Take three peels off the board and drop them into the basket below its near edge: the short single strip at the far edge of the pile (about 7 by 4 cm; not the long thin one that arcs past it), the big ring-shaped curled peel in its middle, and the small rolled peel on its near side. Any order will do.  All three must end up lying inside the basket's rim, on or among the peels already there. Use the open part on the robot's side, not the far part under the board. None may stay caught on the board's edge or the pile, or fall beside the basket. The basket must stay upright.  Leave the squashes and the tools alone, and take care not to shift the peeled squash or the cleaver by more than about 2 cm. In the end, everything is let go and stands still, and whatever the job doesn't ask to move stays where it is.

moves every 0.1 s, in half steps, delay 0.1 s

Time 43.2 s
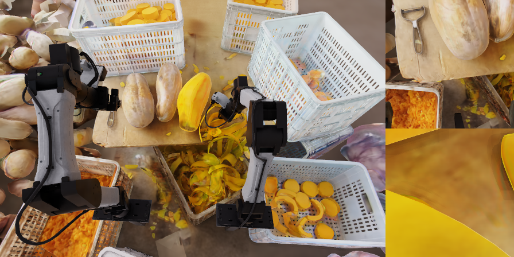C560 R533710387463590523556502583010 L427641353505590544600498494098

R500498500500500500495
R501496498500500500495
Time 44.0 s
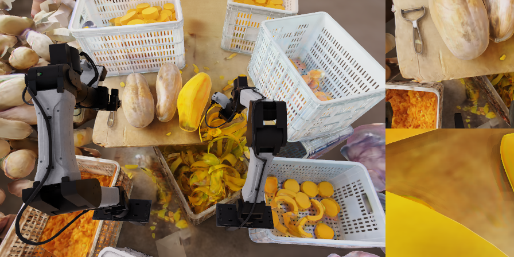C560 R533710387463590523556501583007 L427641353505590544600498494098

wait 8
R499478504
R498458506
R510418501
R523382498
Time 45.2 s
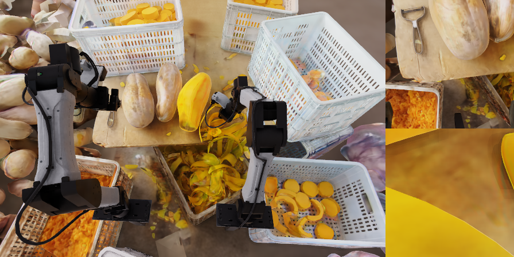C560 R533709387463590522556502583007 L427641353505590544600498494098

R531360463503500497500
R538360424498498493500
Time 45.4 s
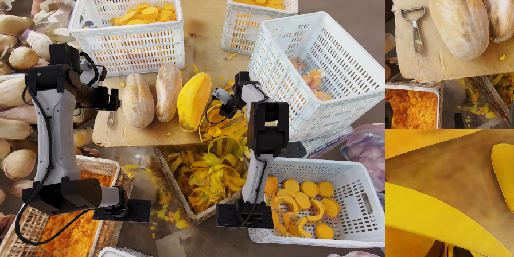C560 R534700387463590524556501583007 L427641353505590544600498494098

R512414370489498487500
R482468337480496482500
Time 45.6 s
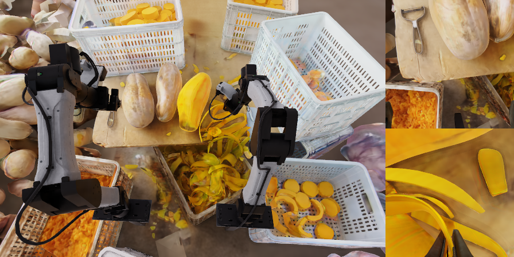C560 R537688383465590527557498582007 L427641353505590544600498494098

R460518316475496478500
R449530319474498476500
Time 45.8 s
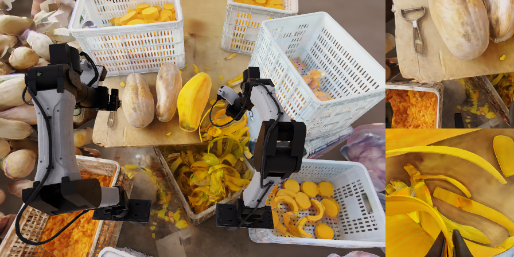C560 R535685369469592523556498583007 L427641353505590544600498494098

R454528333480502476500
R461522344484506475500
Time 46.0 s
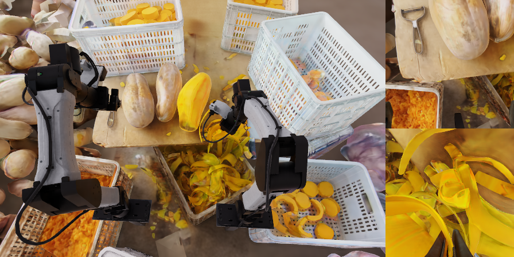C560 R530688354473595516553501585007 L427641353505590544600498494098

R462544354484508475500
R460568362482510474500
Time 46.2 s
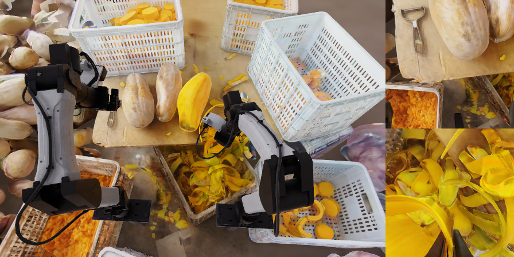C560 R525689340478597513551500586007 L427641353505590544600498494098

R463608394484514477500
R464634430489516478500
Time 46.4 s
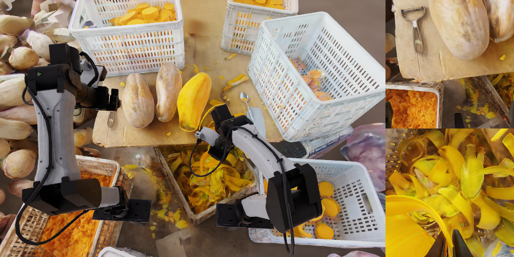C560 R521695327485599507550502587007 L427641353505590544600498494098

R465650476498516485500
R460660508505514491500
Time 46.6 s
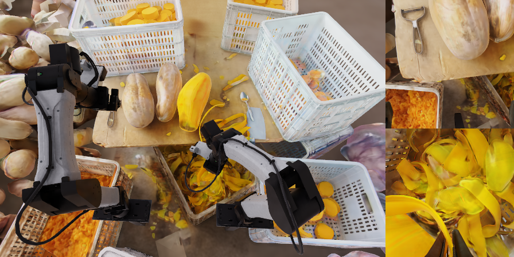C560 R519707319491600501551504586007 L427641353505590544600498494098

R459644528509514496500
R454624539514510502500
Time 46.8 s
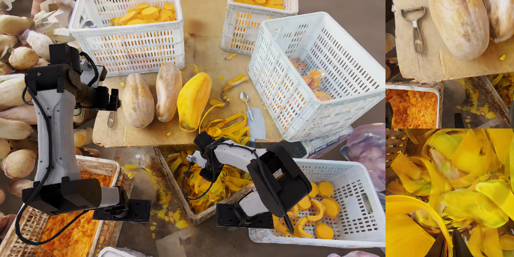C560 R518720316497600497553505585007 L427641353505590544600498494098

R455586541517508507500
R462562539515506506500
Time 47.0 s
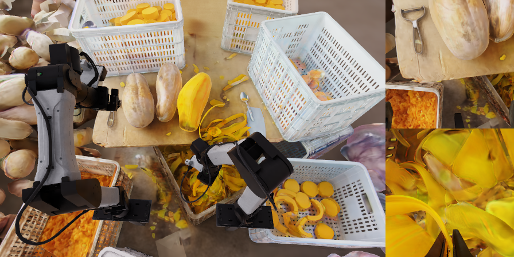C560 R516730316498600497554503584007 L427641353505590544600498494098

R475534528511504505532
R484518520508502502532
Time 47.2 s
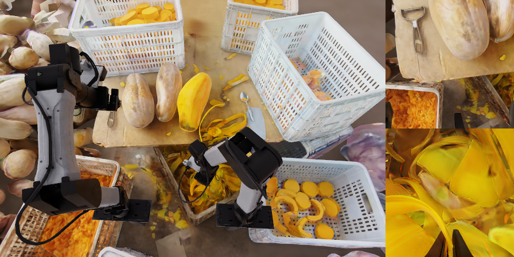C560 R514734318496600500555502583012 L427641353505590544600498494098

R492510512504500501520
R496508507
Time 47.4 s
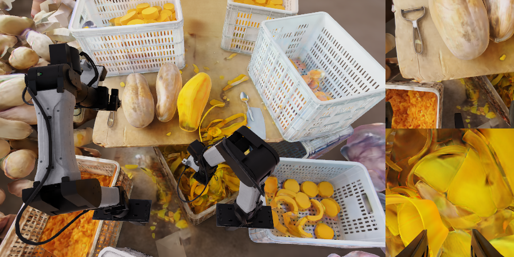C560 R513735320494600502556501583037 L427641353505590544600498494098

R499508502
R502508501
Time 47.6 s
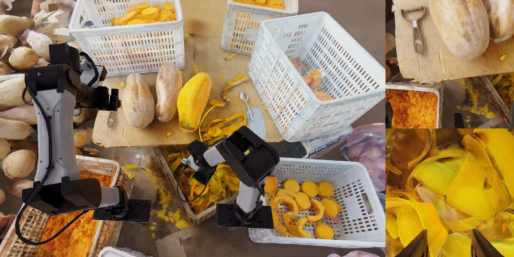C560 R512735320494600503556501583038 L427641353505590544600498494098

R502508501
R499504502
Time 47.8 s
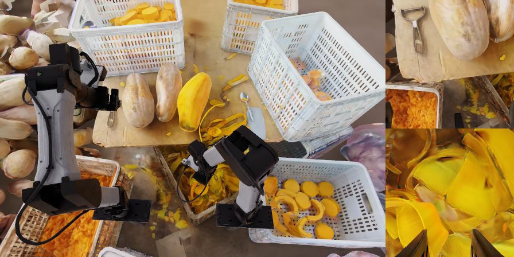C560 R512736320494600503556501583038 L427641353505590544600498494098

R499500504
R497498503
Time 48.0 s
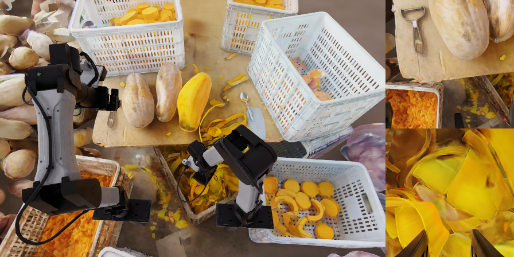C560 R513736320495600502556501583038 L427641353505590544600498494098

R499498502
R499500502
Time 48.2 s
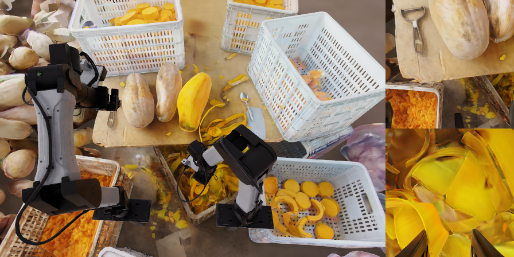C560 R512736320495600503555500583038 L427641353505590544600498494098

hold
hold
hold
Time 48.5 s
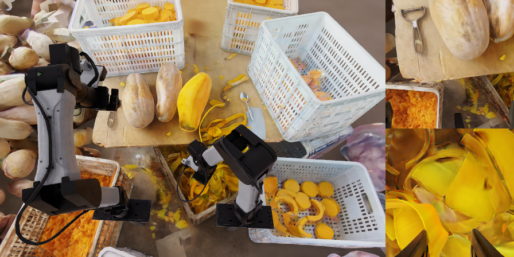C560 R512736321495600503555500583038 L427641353505590544600498494098

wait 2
R504478499502500501500
R508454500
R516404500503500505510
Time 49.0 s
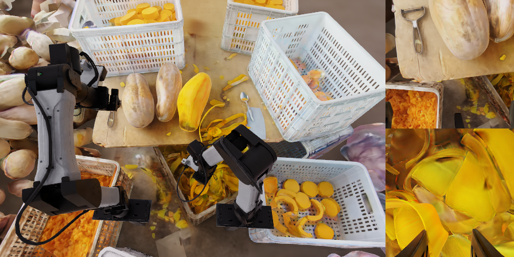C560 R512735320495600503555500583038 L427641353505590544600498494098

R520364504504498507510
R529342502504496507512
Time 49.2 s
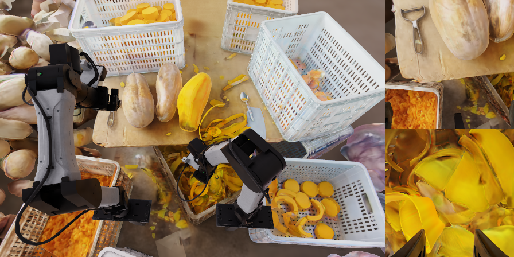C560 R513728322493600505556499583044 L427641353505590544600498494098

R536342491499494504507
R546356492493490502509
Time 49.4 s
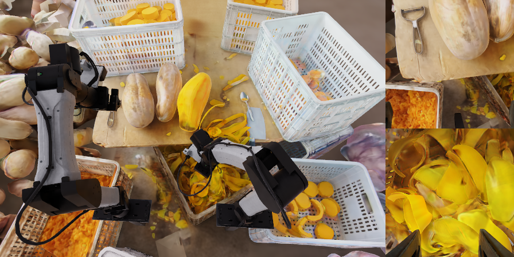C560 R513714326489599512557496582052 L427641353505590544600498494098

R552366500491490504506
R556396539492488506506
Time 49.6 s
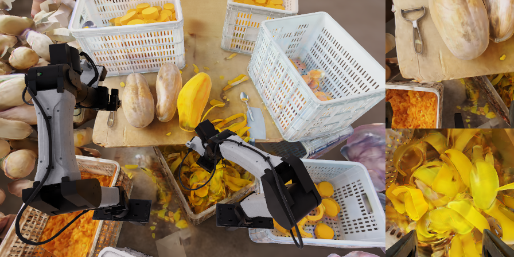C560 R516702328488598514557496582057 L427641353505590544600498494098

R551420569495484511500
R545462598498482514500
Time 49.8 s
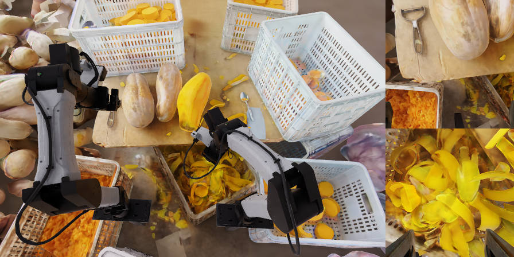C560 R521693334486598514558496582061 L427641353505590544600498494098

R534494614500478516500
R524508607501478517500
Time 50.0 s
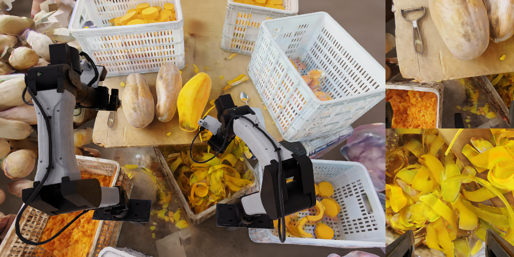C560 R526690343484598513557498582061 L427641353505590544600498494098

R512506603507478519500
R502496580512482516500
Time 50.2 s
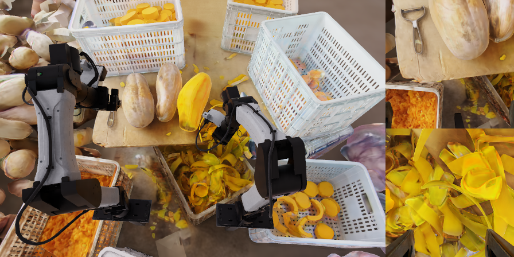C560 R529692351482598511555501583061 L427641353505590544600498494098

R497490562513484514500
R493490533509488511500
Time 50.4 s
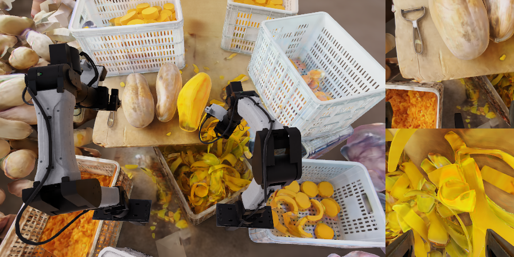C560 R530693358479597512553501585061 L427641353505590544600498494098

R491490518506492510500
R490492507504494509500
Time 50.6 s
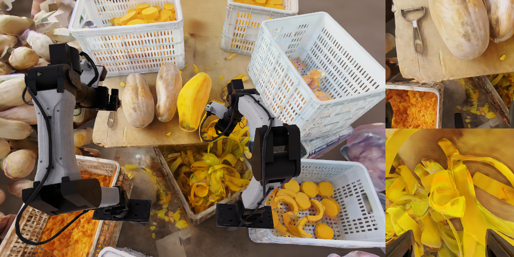C560 R530693360478597513551500586061 L427641353505590544600498494098

R490492506502496507500
R492492506502496507500
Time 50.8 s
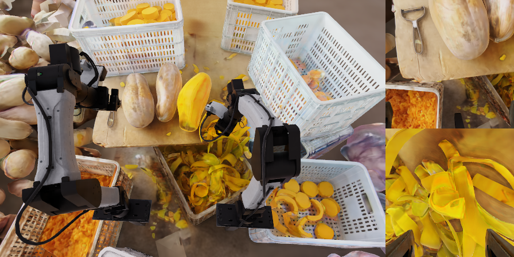C560 R530693360477596513550500586061 L427641353505590544600498494098

R492492506502496507500
R495494505502498507500
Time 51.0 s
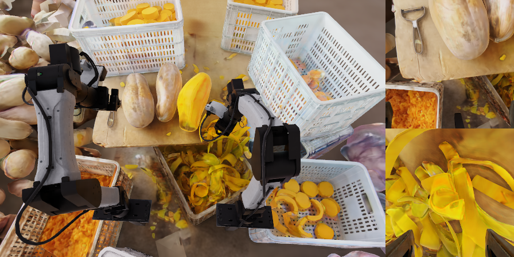C560 R530692361476596513550500587061 L427641353505590544600498494098

R496496501
hold
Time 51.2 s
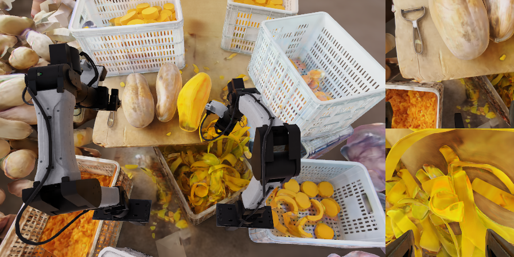C560 R530692361474596514549501587061 L427641353505590544600498494098

hold
hold
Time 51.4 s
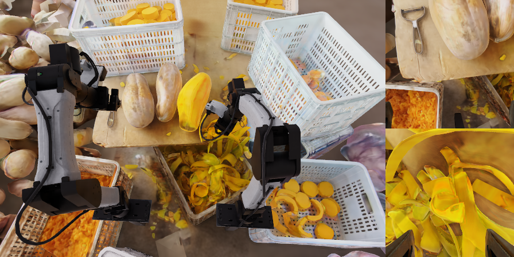C560 R529692361474595514549501587061 L427641353505590544600498494098

hold
hold
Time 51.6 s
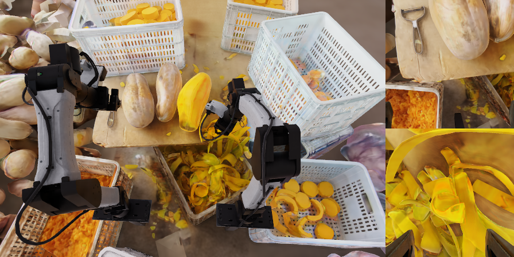C560 R529692361473595514549501587061 L427641353505590544600498494098

R496516501
R491532504
R482558503
